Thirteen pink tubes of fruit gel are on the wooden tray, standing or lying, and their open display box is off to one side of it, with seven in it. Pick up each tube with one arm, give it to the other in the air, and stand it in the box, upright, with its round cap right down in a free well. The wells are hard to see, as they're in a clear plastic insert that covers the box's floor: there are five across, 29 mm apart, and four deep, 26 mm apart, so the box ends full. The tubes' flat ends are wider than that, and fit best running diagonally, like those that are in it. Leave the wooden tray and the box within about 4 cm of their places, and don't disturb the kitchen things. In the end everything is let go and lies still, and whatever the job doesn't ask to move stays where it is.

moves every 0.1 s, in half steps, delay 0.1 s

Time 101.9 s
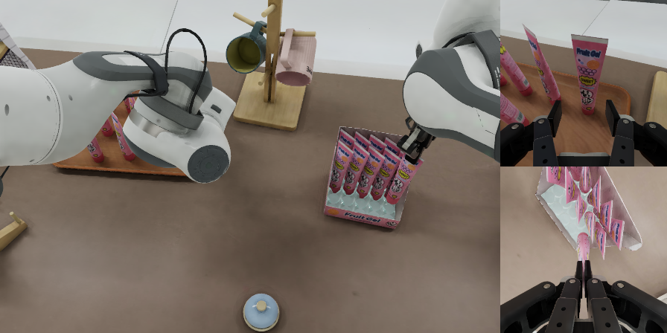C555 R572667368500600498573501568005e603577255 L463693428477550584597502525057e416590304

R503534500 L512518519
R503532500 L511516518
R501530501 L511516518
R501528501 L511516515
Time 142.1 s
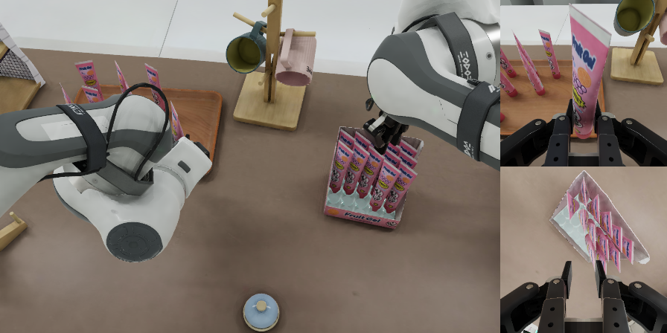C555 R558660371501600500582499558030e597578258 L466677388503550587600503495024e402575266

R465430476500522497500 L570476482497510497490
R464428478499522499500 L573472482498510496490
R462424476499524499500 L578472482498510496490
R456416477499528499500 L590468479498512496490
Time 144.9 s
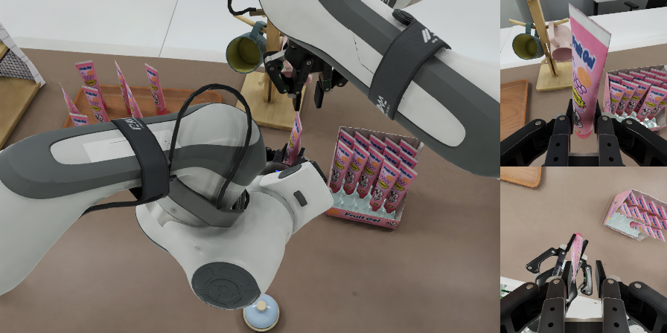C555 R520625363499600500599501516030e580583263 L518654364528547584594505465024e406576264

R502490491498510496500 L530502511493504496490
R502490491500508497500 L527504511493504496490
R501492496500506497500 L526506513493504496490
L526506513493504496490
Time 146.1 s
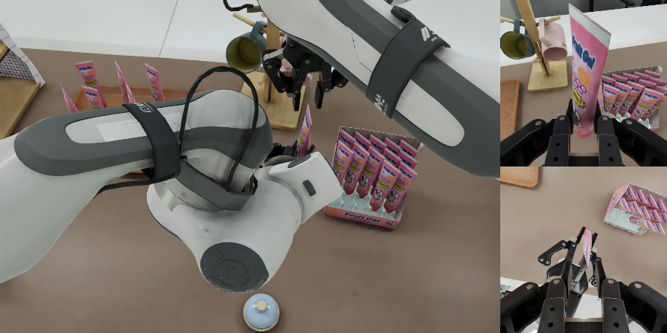C555 R520624362500600500599500511030e579584264 L523655366531550581593502463024e409576268

R504500501 L497494494
R504500501 L497494494
R504500501 L497494494
R504500501 L497494494
R504500501 L497494494
L497494494
L496494496
L494496497
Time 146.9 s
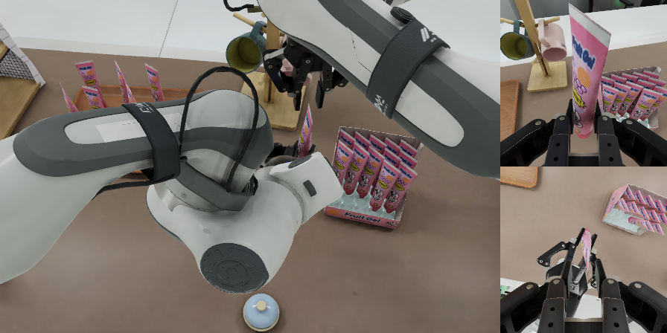C555 R520624362500600500599500511030e579584264 L523655366531549581593502463024e409576267

L494500497
L494502497
L494504497
L494504497
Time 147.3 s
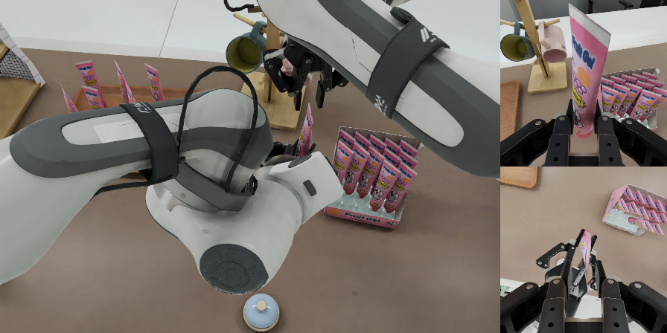C555 R520624362500600500599500511030e579584264 L523654366532549581593502463024e408576267

L494504497
L496502499
hold
hold
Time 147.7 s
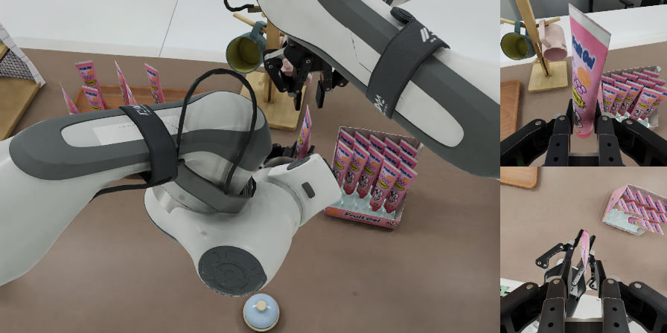C555 R520624362500600500599500511030e580584264 L522655365531549581593503463024e408576267

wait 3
R504506498501502501500
R507512495504502504500
R507520495504504504500
R505526488503504506500
R501528484502504504500
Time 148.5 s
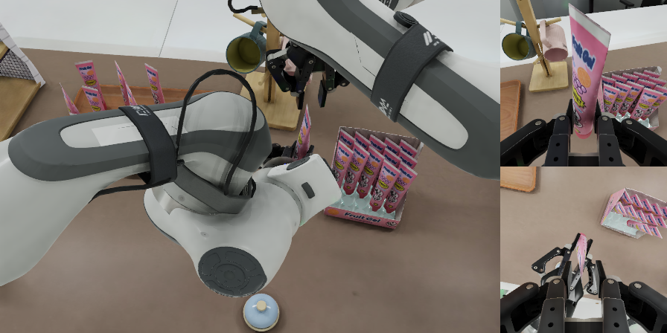C555 R521625363500600502599500510030e581583263 L522654365531549582593503463024e408576266

R498528485
R496524486
R495522487
R494520489
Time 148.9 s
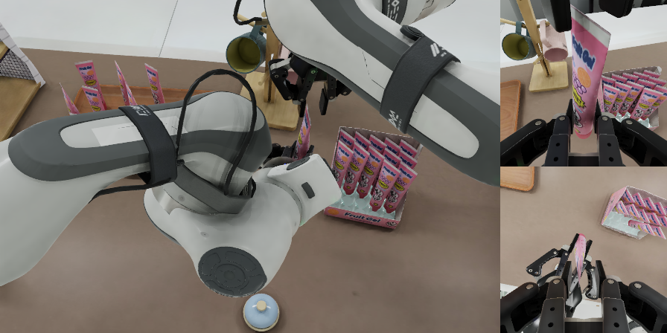C555 R522628363499600502599500510030e583582261 L522654365531549582593503463024e408576266

R494518492
R494516492
R495510490500504503482
R495506490500504503482
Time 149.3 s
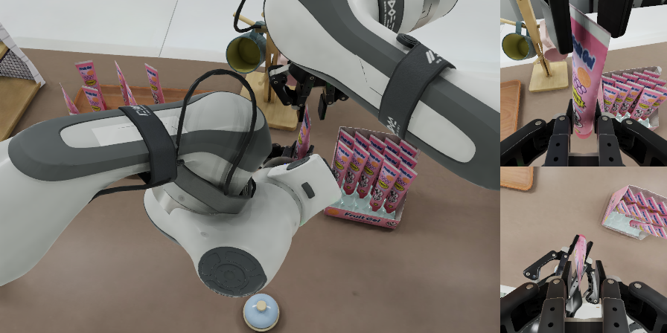C555 R522631363499600502599500510030e583581261 L522654365531549582593503463024e408576266

R495502490500504503483
R495500490
R497500492
R497502492
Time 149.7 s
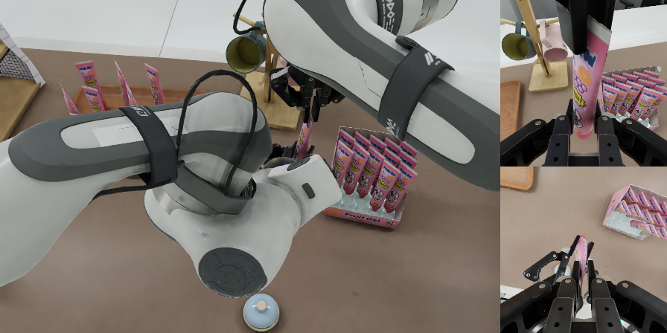C555 R522632362499600502599500510012e583581261 L522654365531549582593503463024e408576266

R497502492
R495502493
R497500494
hold
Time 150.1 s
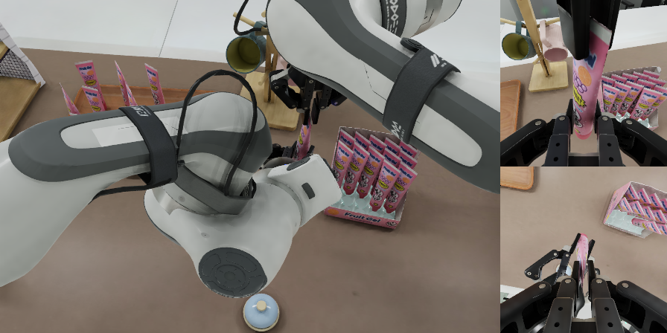C555 R521632361498600502600502509012e584581260 L522654365531549582593503463024e408576266

hold
R500500503501500499488
R500500503501500499488
R500500503501500499488
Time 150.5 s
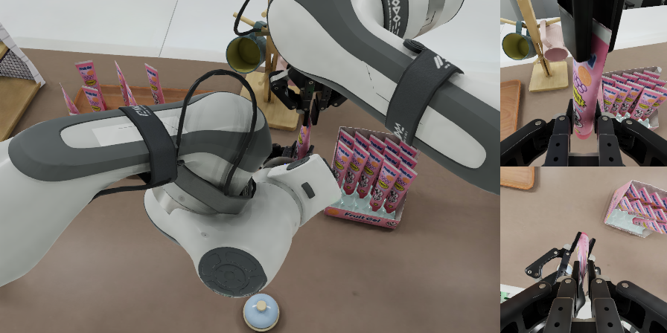C555 R521632361498600502600502509008e585581260 L522654365531549582593503463024e408576266

R501500501500500500495
R501500501500500500495
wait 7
L501500501500500500533
L501500501500500500533
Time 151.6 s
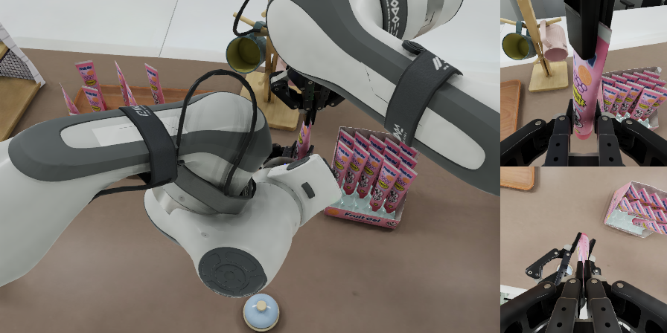C555 R521632361498600502600502509004e585581260 L522654365531549582593502463024e408576266

L501500501500500500533
L501500501500500500523
L501500501500500500510
hold
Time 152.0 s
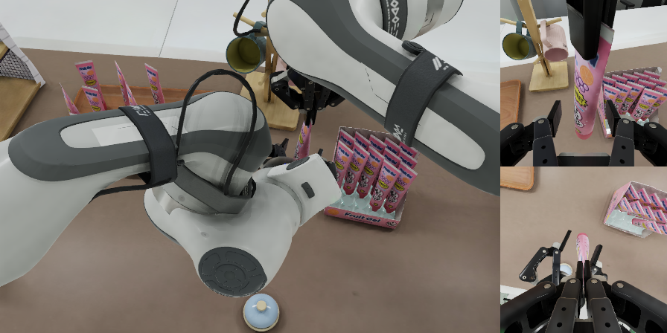C555 R521632361498600502600501509004e585581260 L522654366531549582593502463057e408576266

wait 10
R500500508 L498494490
R504500517 L492488479
R518508527500492500496 L477480466
R532516537500486500496 L461474454497498500500
R547532532500476497496 L433488469497492500500
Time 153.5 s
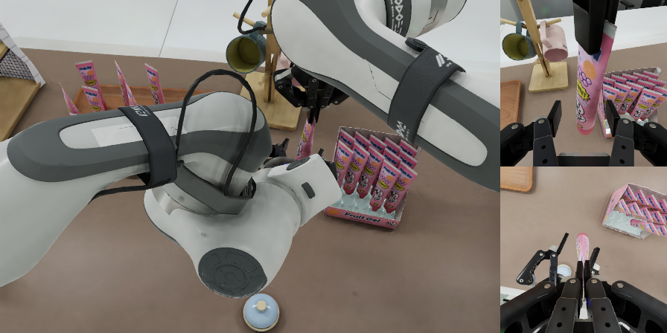C555 R523632363498600503600501509004e585581260 L522654365531549582593502464057e408576266

R556546524500468497496 L412502490499488501500
R556550513501466496496 L404516505497488503500
R560550503501464496496 L400528520496486502500
R561546493500464497496 L402534527497486500500
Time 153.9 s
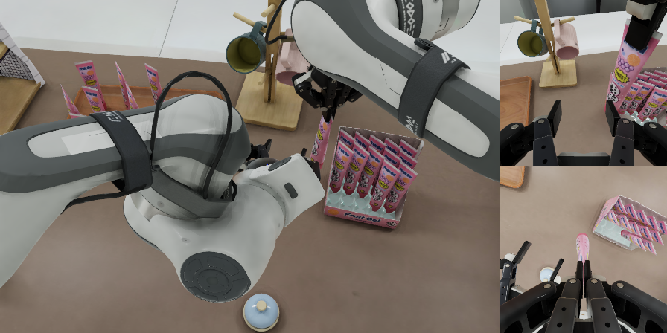C555 R531638367500600503598500522004e587580260 L513654365527549583595503468057e404575262

R563544490501462499496 L407536531497486497500
R552532490500470500496 L427526521499490499500
R553534489500470500496 L429526519499490499500
R555536490501468499496 L426526522500490497500
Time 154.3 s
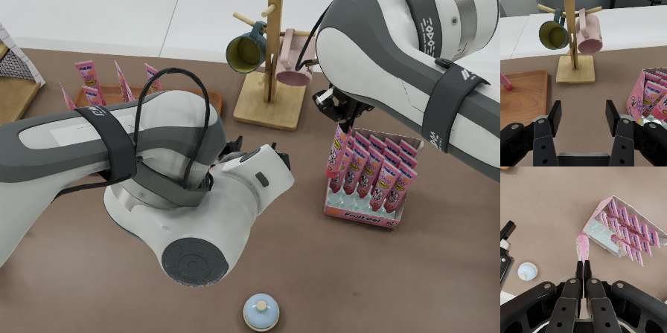C555 R538644367500600503593498537004e592579258 L502659372520551584597503476057e403575262

R562540494501466496496 L418530528500488497500
R552534493500472497496 L430524520499490499500
R552534493500472497496 L432526522499490499500
R554536495501470499496 L432528525499490499500
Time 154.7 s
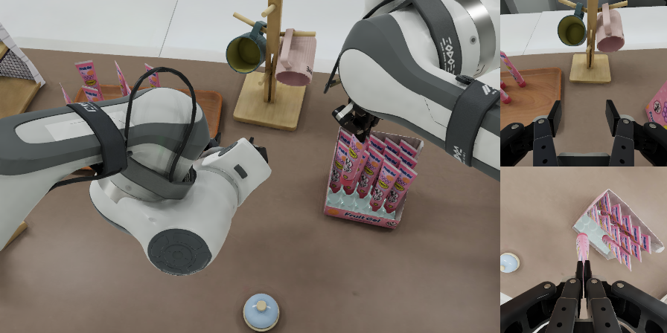C555 R546649366502600503587497549004e596577256 L492663378514551585598503482057e403575262

R559540497501466499496 L424536531498488496500
R549534496501472499496 L436532523497490497500
R542538498500478500496 L436536526497490497500
R534542498500482500496 L438540530497490497500
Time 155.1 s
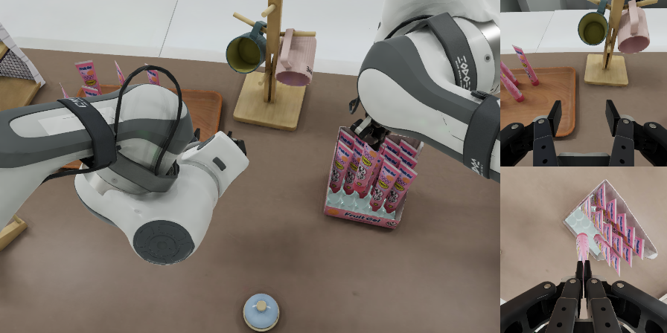C555 R552655366502600504580496560004e599577255 L482666383509550586599502488057e402575263

R533548503501482499496 L431546535497490497500
R527540503500486497496 L443542527496492499500
R522536506500490497496 L442544528496490499500
R516534509501494499496 L439544531496490499500
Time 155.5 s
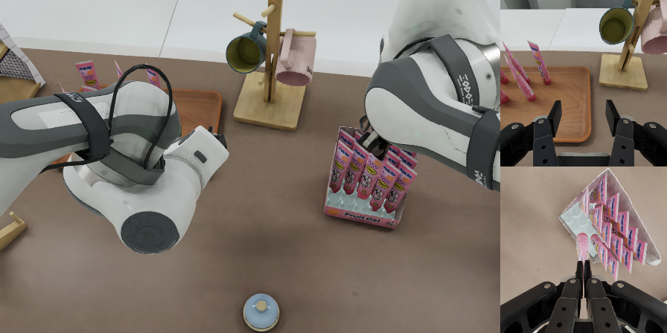C555 R556662366502600504576496565004e601577254 L472671389504550587600502494057e403575266

R512536514 L433544539497488497500
R512532514 L445538531499490499500
R512528516 L444538532499490499500
R512526519 L442538537499488499500
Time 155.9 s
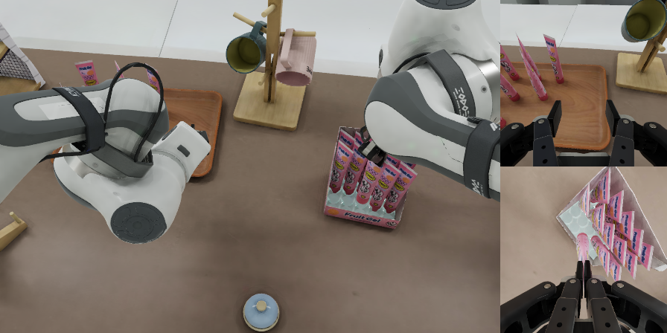C555 R556666366501600505575496566004e601577254 L462676395500551586600502500057e403576270

R511526524 L434540543499486499500
R510522522 L449532538499490499500
R507522522 L448534542500490497500
R505520521 L446536545501488499500
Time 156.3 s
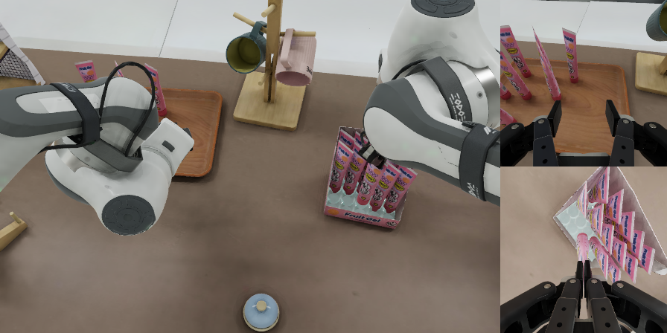C555 R557669367502600505575495566004e600577255 L453681400494551586600501506057e403576274

R504520522 L437540551501486499500
R505518521 L451534542501490499500
R505516521 L455536540500490497500
R504516520 L462534539500492497500
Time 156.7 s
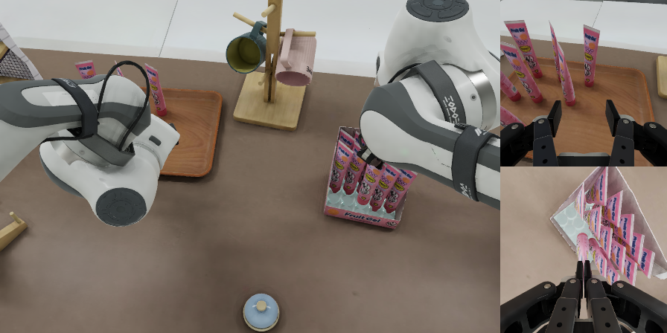C555 R557670368503600506575494566004e599577256 L444685405489550586599501511057e404577278

R502514518 L464532537501492499500
R501514517 L466530534500494500500
R501512517 L479524527
R501512517 L488524522
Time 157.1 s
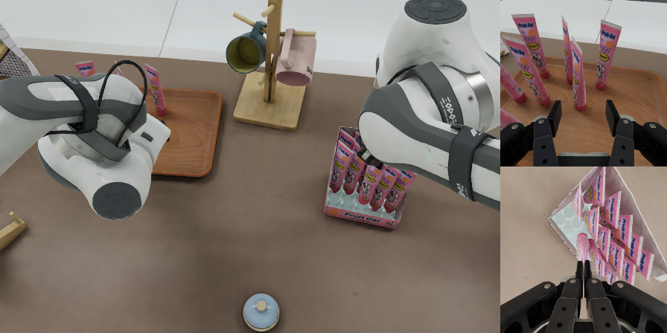C555 R557672369503600506575493566004e598577256 L438689410486550585599501516057e405578283

R499510516 L495522520
R499510516 L498522517501498499500
R499510516 L497522516
R498510517 L497522516
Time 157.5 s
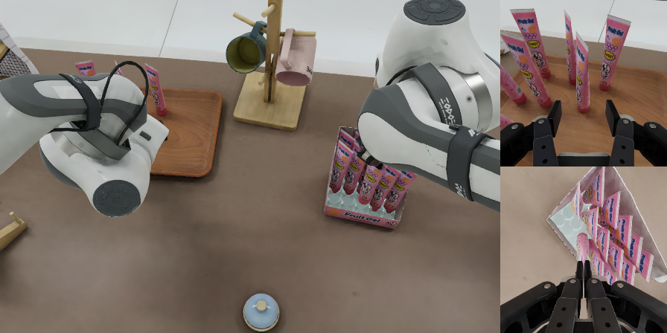C555 R558672369503600506574493567004e598577256 L436692412485550585599501517057e405580287

R499508516 L499522516
R498504514 L499522516
R496498513 L499518513
R496496510 L501514511
